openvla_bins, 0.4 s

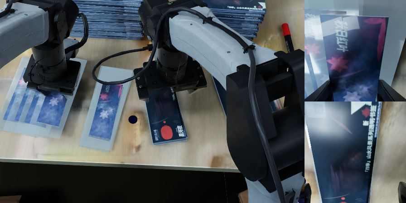R 35 -19 754, -2 46 89, 98 -18 11, 94. L -213 -21 760, -14 48 87, 98 18 6, 47. Camera 714, 5 -46 -89

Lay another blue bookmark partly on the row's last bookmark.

126 133 136 128 127 128 247 126 131 134 127 128 128 108
